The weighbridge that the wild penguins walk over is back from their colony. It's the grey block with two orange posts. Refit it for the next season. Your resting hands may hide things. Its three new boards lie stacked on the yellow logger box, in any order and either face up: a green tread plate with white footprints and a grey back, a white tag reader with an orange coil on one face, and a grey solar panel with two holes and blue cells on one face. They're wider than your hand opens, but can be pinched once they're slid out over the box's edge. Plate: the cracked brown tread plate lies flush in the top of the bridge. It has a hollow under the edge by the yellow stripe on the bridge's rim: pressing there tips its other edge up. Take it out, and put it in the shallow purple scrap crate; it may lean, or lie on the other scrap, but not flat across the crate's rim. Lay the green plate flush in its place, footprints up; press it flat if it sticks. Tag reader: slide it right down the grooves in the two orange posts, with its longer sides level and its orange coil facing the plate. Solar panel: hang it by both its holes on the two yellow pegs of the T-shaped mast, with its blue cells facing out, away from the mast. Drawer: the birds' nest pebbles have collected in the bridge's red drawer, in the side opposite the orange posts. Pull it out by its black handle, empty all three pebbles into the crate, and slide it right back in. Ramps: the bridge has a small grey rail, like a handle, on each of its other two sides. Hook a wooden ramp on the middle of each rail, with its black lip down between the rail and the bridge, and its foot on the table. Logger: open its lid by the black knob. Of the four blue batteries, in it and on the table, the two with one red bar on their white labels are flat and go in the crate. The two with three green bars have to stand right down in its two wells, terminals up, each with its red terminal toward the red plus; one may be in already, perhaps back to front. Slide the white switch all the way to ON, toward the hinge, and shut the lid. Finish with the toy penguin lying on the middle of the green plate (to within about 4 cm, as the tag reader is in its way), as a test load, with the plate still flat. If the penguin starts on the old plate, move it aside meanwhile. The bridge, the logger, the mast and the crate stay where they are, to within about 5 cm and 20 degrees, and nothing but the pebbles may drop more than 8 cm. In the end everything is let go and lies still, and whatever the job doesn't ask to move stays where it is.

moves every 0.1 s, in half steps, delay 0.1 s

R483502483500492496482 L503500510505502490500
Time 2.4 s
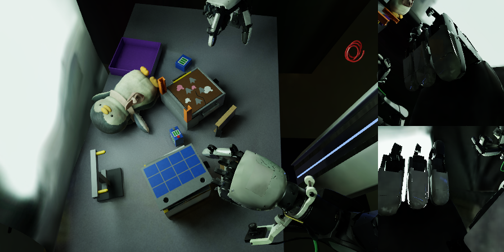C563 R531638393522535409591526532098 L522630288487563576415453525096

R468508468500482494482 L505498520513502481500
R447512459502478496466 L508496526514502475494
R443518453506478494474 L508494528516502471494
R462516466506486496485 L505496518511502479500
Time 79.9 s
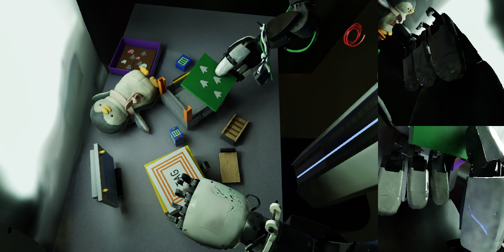C563 R521636361402494481514411456008 L506623272493567574407469520035

R494526528481528477496
R494524526483528479496
R495516516489518487496
R497512512491514489496
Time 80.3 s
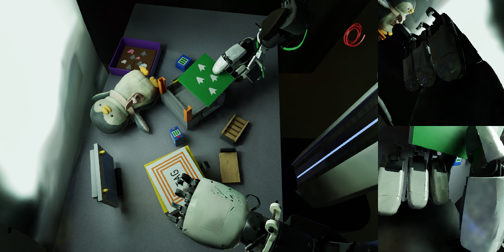C563 R520640365400506497495406465008 L506623272494567574407469520035

R497512512489514489496
R495512512489514489496
R495512512491514491496
R497512510493514490496
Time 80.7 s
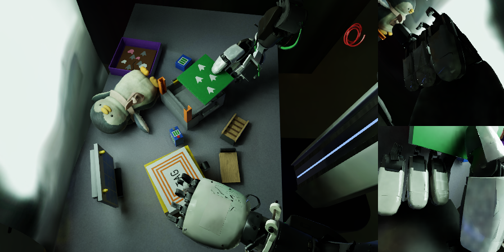C563 R520643368401515506484405472008 L506623272494567574407469520035

R499512510491512491496
R497510508491512491496
R496506506494508494496
R496502504498504498496
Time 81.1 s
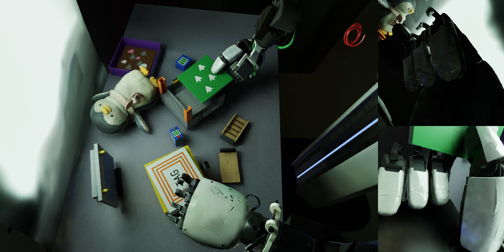C563 R521645369403522512476406477008 L506623272494567574407469520035

hold
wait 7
R500506496
R502512494498502498496
R502518494
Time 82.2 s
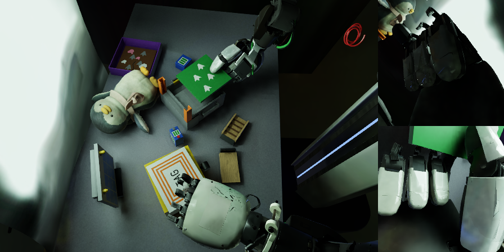C563 R520646370403522515475405479008 L506623272494567574407469520035

R503520492
R504516496
R504514496
R502516498
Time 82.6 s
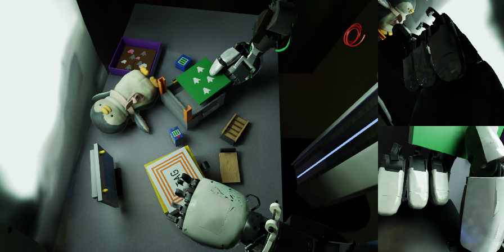C563 R520648369404522515475405480008 L506623272494567574407469520035

R502520498
R502514498
R502512500
R502512500
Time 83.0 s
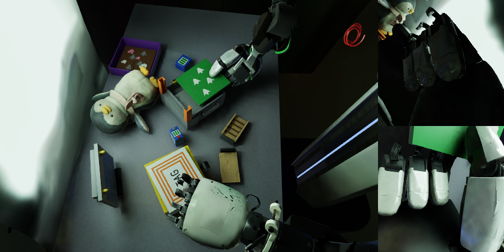C563 R520649369404522515475405480008 L506623272494567574407469520035

R502512500
R502512500
R502510498
R504508498
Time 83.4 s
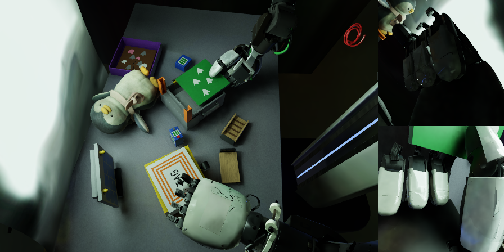C563 R519650369404522515476405480008 L506623272494567574407469520035

R504506498
R502504498
R504502498
R502502498
R502502498
R502502498
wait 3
R502500498500498500524
R502500498500498500524
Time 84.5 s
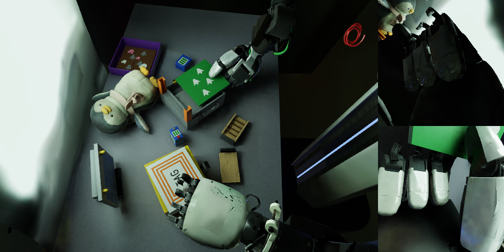C563 R519651369404522515475405479009 L506623272494567574407469520035

R502500500500500500516
R496494506502502502511
R496496506502502502508
R496498504502500502506
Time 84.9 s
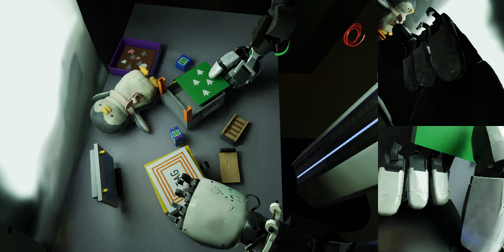C563 R520651368404523514475405480020 L506623272494567574407469520035

R498498504500500500506
R498498504500502500505
R498498502502500500505
R515500513500500500505
R530500526500500500505
R534490528502500500505
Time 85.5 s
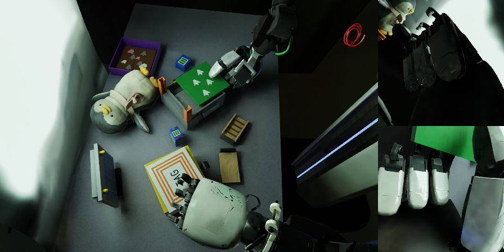C563 R521651369403522513475405480021 L506623272494567574407469520035

R526478524
R509468511
R496460502
R483472491
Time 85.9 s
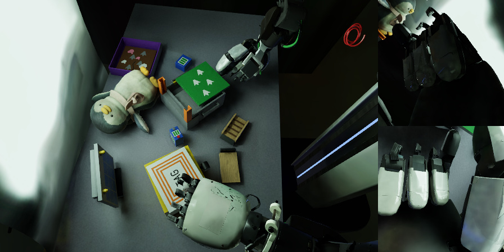C563 R525648373404523514475406478022 L506623272494567574407469520035

R477490481
R473498478
R470498472
R472500472
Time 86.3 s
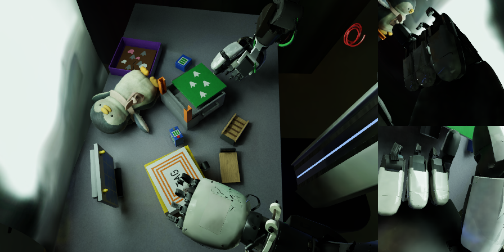C563 R521645371404522515475406478022 L506623272494567574407469520035

R474500472
R483500479
R491498485
R498500492
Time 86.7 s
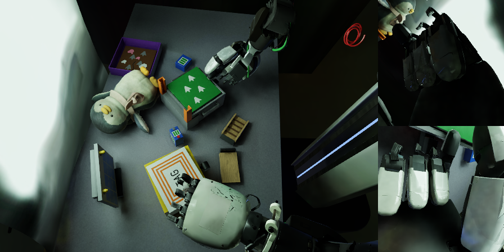C563 R517645368404522515475406478022 L506623272494567574407469520035

R498500494
R508482502
R519464511
R525452516
